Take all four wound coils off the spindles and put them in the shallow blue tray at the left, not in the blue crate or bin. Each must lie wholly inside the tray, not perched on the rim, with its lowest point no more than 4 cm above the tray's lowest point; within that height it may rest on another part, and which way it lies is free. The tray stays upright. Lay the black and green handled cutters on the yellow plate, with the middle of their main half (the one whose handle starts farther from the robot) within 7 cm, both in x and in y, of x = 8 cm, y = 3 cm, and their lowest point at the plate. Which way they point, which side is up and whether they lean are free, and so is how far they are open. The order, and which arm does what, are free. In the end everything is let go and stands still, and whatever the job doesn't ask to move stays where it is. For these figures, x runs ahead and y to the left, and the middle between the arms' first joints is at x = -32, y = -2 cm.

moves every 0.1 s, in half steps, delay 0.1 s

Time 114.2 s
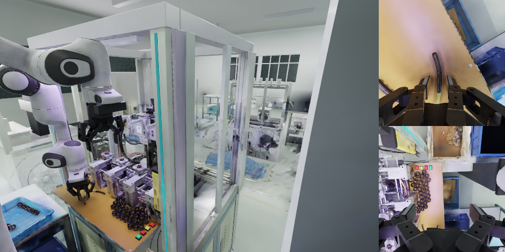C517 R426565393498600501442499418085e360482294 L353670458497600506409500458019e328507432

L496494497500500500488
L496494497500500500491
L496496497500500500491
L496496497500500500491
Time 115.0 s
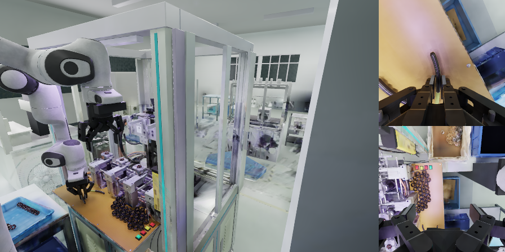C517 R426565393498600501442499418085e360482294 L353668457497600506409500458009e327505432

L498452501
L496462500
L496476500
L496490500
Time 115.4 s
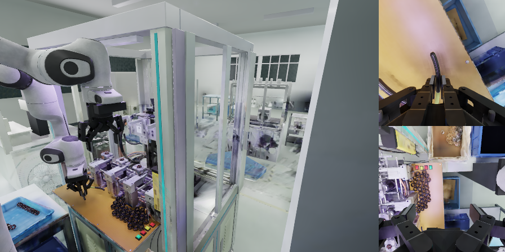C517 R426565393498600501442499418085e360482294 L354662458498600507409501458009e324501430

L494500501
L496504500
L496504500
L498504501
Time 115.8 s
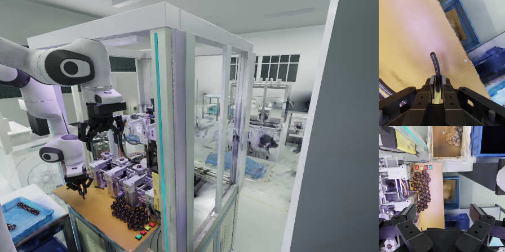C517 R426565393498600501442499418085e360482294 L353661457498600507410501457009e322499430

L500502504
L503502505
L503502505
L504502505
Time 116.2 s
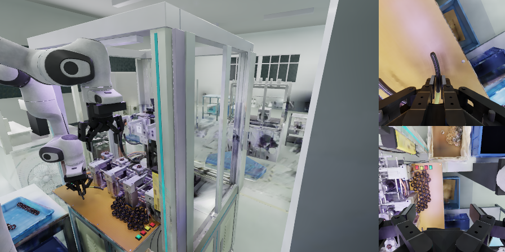C517 R426565393498600501442499418085e360482294 L353661457497600506409500458009e322499431

L504502505
L504502505
L504502503
hold
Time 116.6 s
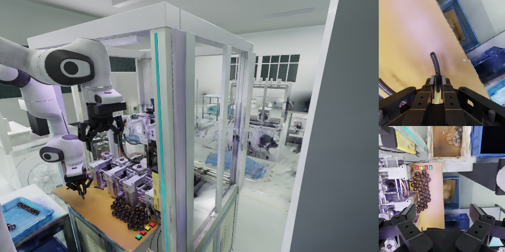C517 R426565393498600501442499418085e360482294 L353661458497600506409500458009e321499431

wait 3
L508502488
L516502477501498502491
L536504450501494502491
L554504426501490502491
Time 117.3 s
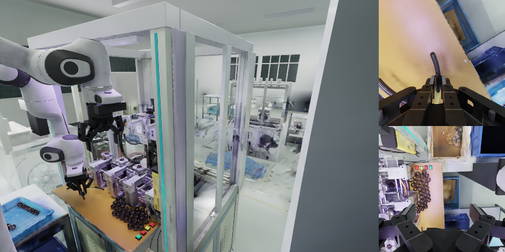C517 R426565393498600501442499418085e360482294 L354661457497600506409500459009e322499429

L569506406500484500491
L577508396500482500491
L562524416500484500491
L545538441501486502491
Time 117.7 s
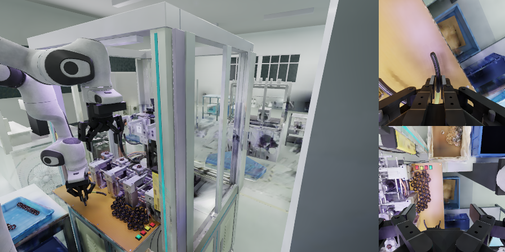C517 R426565393498600501442499418085e360482294 L363662443497600506410500457009e327499423

L521544475501488502491
L507546497501488502491
L500540509502488499491
L499532512502488499491
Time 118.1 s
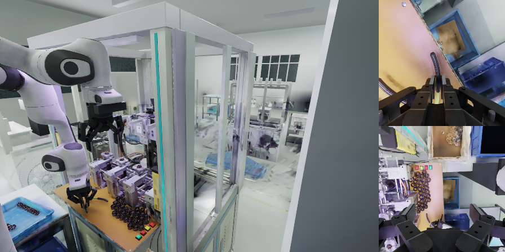C517 R426565393498600501442499418085e360482294 L367665437496600506410499456009e332502419

L502522508503490496491
L504516505503490496491
L508512503502490495491
L507512501502490495491
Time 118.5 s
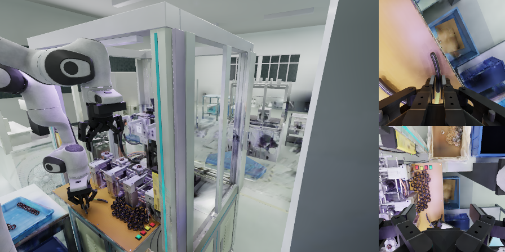C517 R426565393498600501442499418085e360482294 L367667438495600506410498456009e333504420

L507512501502490495491
L505512502501490497491
L503512501501492497491
L503508501
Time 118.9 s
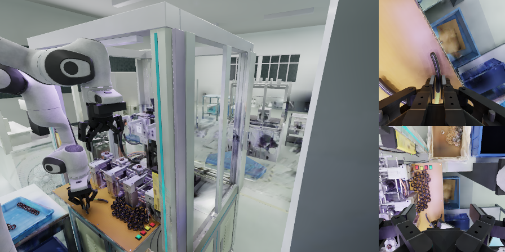C517 R426565393498600501442499418085e360482294 L367668438496600506412499453009e334504419

L503504501
hold
hold
hold
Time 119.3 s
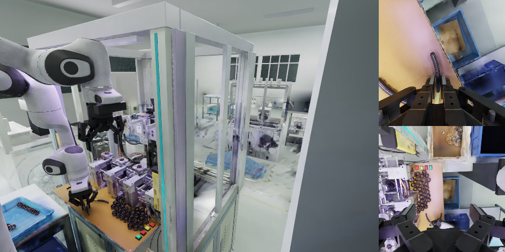C517 R426565393498600501442499418085e360482294 L367669438496600506412500452009e335506419

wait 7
L498496501500502500525
L498496501500502500525
L498496501500502500525
L498496501500502500514
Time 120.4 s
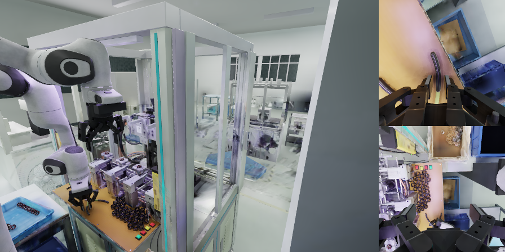C517 R426565393498600501442499418085e360482294 L368669438496600506412500452026e335506419

L498484501
L498472501
L497436504
L491404504
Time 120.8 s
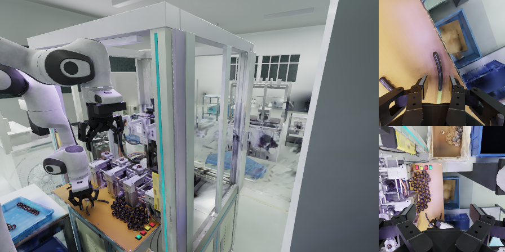C517 R426565393498600501442499418085e360482294 L369668439497600507413501452034e334504419

L483364525499512503514
L477334546499524503514
L468320574499536503512
L462318593499542503500
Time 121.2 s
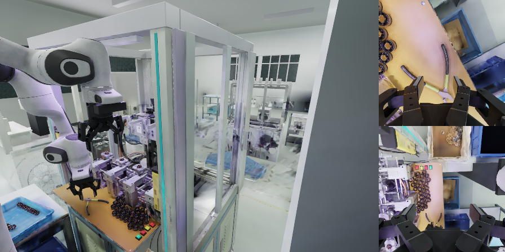C517 R426565393498600501442499418085e360482294 L371651443498600507410501457048e322493418

L470328602500544504500
L484342602500546504500
L535380594502548504500
L586414590499548503500
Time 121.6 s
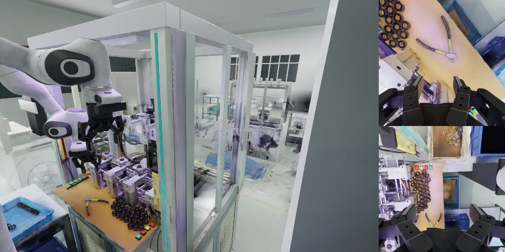C517 R426565393498600501442499418085e360482294 L368625460499600509403502477048e302481415

L638458575499548503500
L670490562495548504500
L691518541494548505500
L702534525494548505500
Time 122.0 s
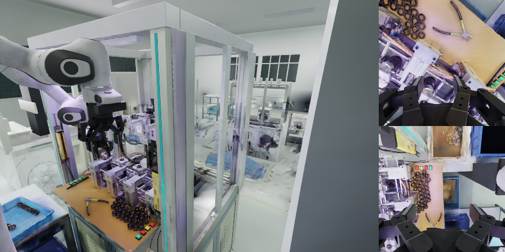C517 R426565393498600501442499418085e360482294 L385612471503599512400503500048e303482416

L704540502496548506500
L702536488499550507500
L697530472501550506500
L694524467503550505500
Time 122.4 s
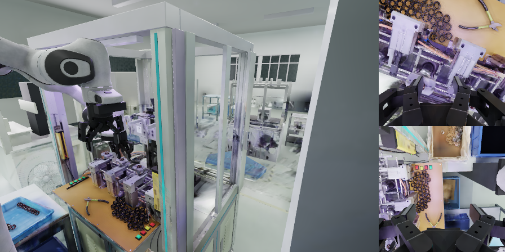C517 R426565393498600501442499418085e360482294 L414614469505599509403503523048e317492424

L689522465504550505500
L686524469504548505500
L665536480504538505500
L646550492503530505500
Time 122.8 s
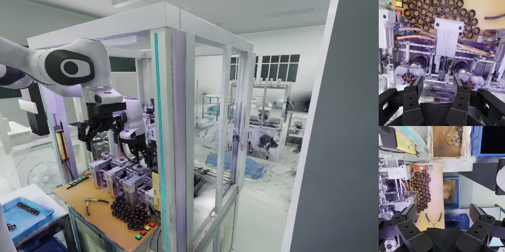C517 R426565393498600501442499418085e360482294 L440614460506599508411502545048e331505426

L606558510503518505500
L575560523502512504500
L543548531504506503500
L521532530504504503500
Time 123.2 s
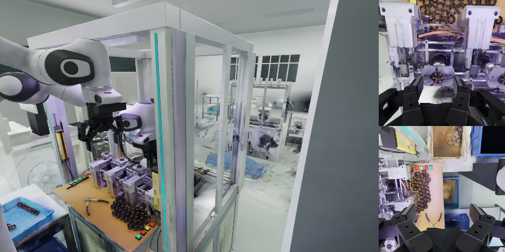C517 R426565393498600501442499418085e360482294 L456620457507600507415502553048e341519426

L508516527504504505500
L501508522506504504500
L500506520506504504500
L499510516504504505500
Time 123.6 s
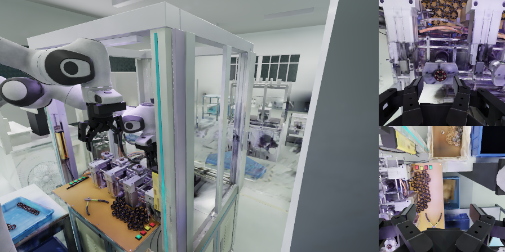C517 R426565393498600501442499418085e360482294 L458622459507599507415502553048e343523426

L500510513504504505500
L502510508
L504508503
L504506498
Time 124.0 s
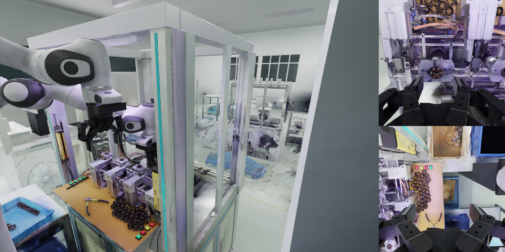C517 R426565393498600501442499418085e360482294 L457623461505599510416499554048e343524427

hold
hold
L499496498
L497496499
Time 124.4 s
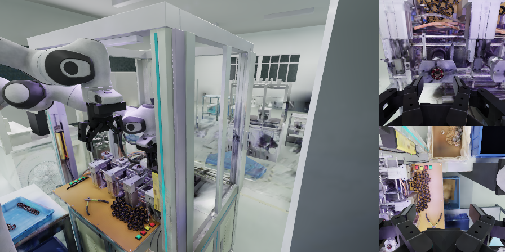C517 R426565393498600501442499418085e360482294 L458623460505599509416499554048e344525427

L497498499
L496498500
L496498500
L496498500
L496498500
L496498500
L498510501
L500522500
L503542501
L507560501
L510560502
L515550504
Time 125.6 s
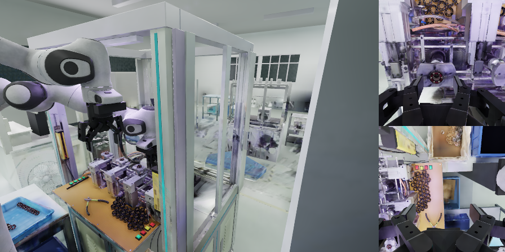C517 R426565393498600501442499418085e360482294 L457627460504600509416498555048e344527427

L519534507
L520522510501498493500
L520514510501498493500
L519510509502498495500
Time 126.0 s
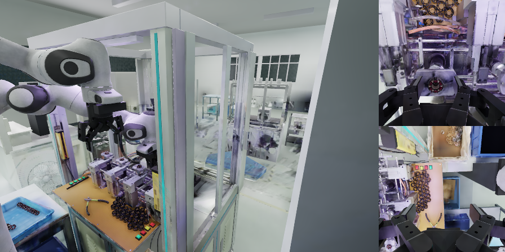C517 R426565393498600501442499418085e360482294 L456632459503600508416498555048e345530427

L518508509502498495500
L517508508502498495500
L517510508
L516510506
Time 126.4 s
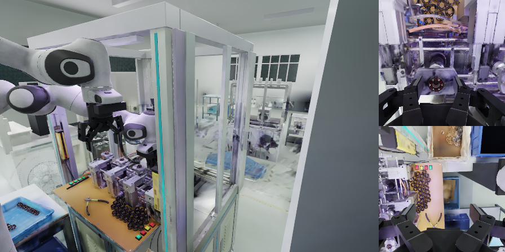C517 R426565393498600501442499418085e360482294 L457632460503600508416498555048e345530427

L514510507
L511508504
L507504501
L503504501
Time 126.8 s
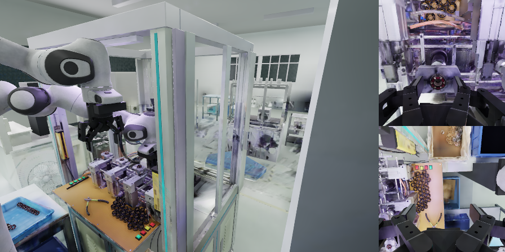C517 R426565393498600501442499418085e360482294 L458633461505599509416499555048e346531427

hold
hold
hold
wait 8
L497502499500500500460
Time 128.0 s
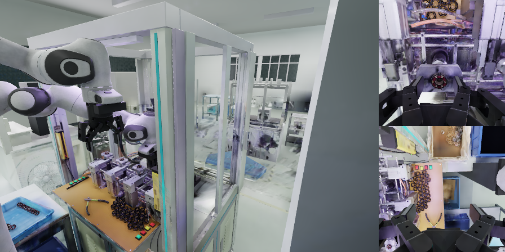C517 R426565393498600501442499418085e360482294 L459633461506599509416500554048e346532427

L497504499500500500460
L497502499500500500460
L495502494498500501469
L495500489498500501476
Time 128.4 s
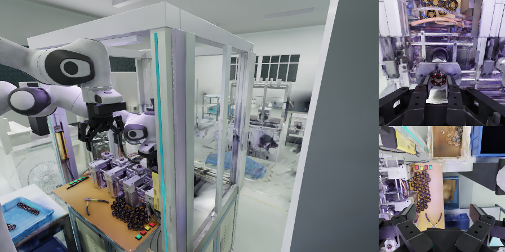C517 R426565393498600501442499418085e360482294 L459632461506599509416500554024e346531427

L495498489498500501476
L496486491498500501476
L496476491
L496450491
L496426491
L494414492
L493406490
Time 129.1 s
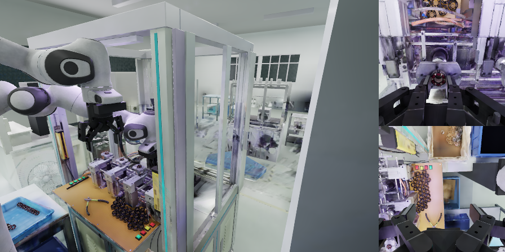C517 R426565393498600501442499418085e360482294 L459631462506599509416500554024e345531427

L493418490
L487440486
L481462482496502506490
L480474481494502507490
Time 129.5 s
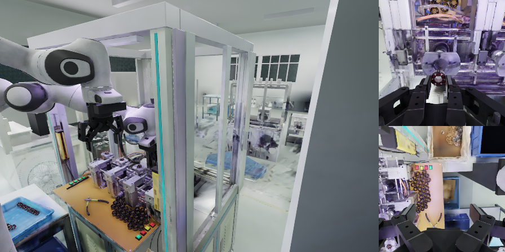C517 R426565393498600501442499418085e360482294 L461623463508599511416501553024e345528426

L480476481494502507490
L482476480496502506490
L485474483495502504490
L487476486
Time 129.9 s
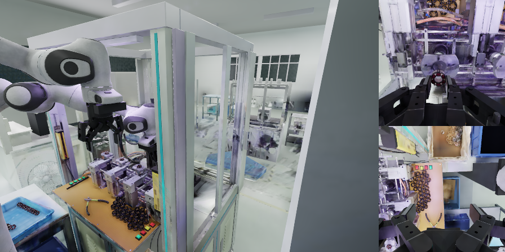C517 R426565393498600501442499418085e360482294 L460622462506599510415500553024e344527426

L489484492
L490494498
L492504502
L497508504
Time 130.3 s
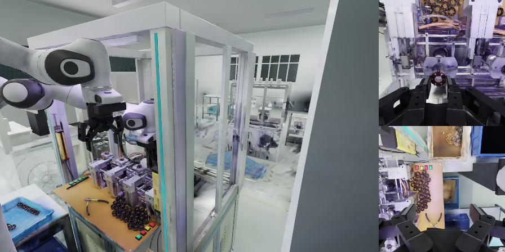C517 R426565393498600501442499418085e360482294 L459619460505599509416499553024e343524426

L502506504
L505504502
L509500500
L509500500
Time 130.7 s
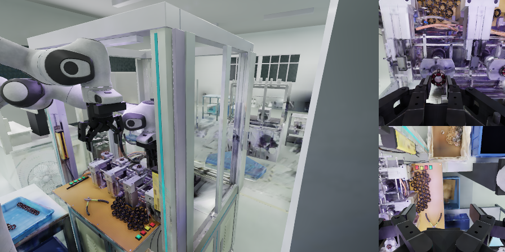C517 R426565393498600501442499418085e360482294 L457620460504600509416499554024e343524426

L509500500
L508502503
L508502503
L506502504
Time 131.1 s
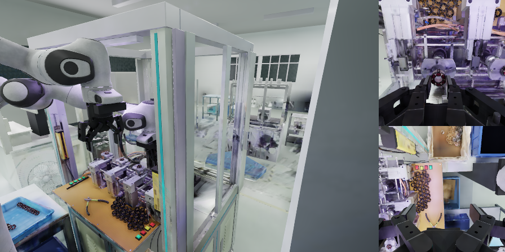C517 R426565393498600501442499418085e360482294 L458619460505600508416499554024e343524426

L505502502
L504502503
L504504503
L490502507
L479502512500498500490
L444500526500492500490
L407498537498490501490
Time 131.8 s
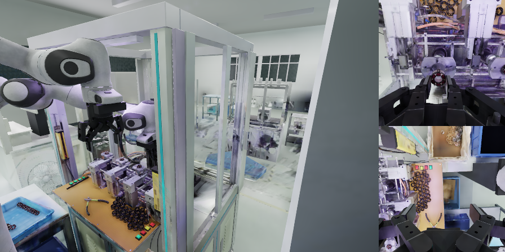C517 R426565393498600501442499418085e360482294 L458620461506599509416500554024e342523427

L358490551499484503490
L319480558497480504490
L293472559498478505490
L278470553498476505490
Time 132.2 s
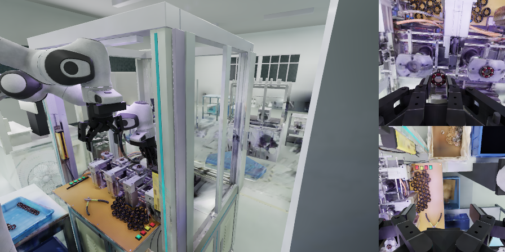C517 R426565393498600501442499418085e360482294 L444621471506600507412502548024e335515431

L272472542500476504490
L275476532500478504490
L275480523500478504490
L277482518498478505490
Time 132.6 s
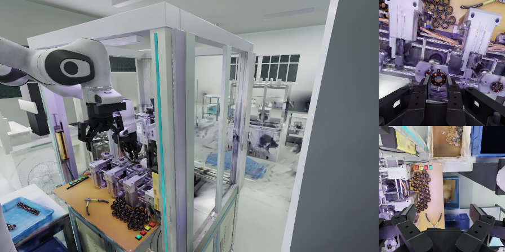C517 R426565393498600501442499418085e360482294 L416619481505600506407502537024e320499433

L279484513499478503490
L279484508499480503490
L280484501499480503490
L282486496499480503490
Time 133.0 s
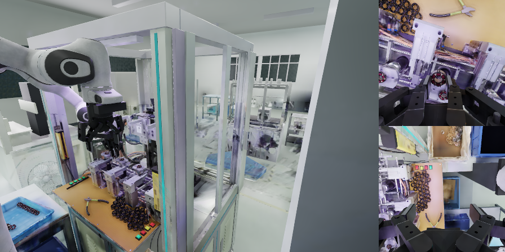C517 R426565393498600501442499418085e360482294 L387618487503600504404502526024e306489429

L284492486499478503490
L287498478499478503490
L290514465499478503490
L295526454501478502490
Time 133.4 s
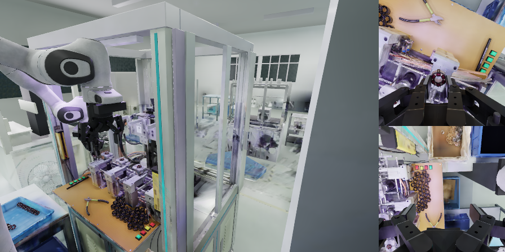C517 R426565393498600501442499418085e360482294 L357619488502600503401502515024e295481422

L305544441501480502490
L312558428499480503490
L321568422499480503490
L328574419498478501490
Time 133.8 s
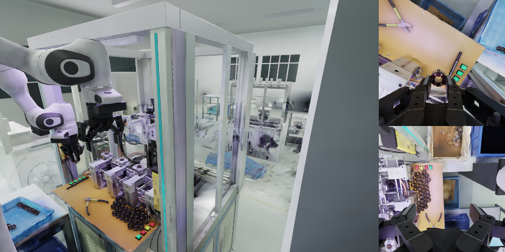C517 R426565393498600501442499418085e360482294 L329627483501600502400501505024e289479418

L331580422498478501490
L336586426498478501490
L341598433496478502490
L345612437496480502490
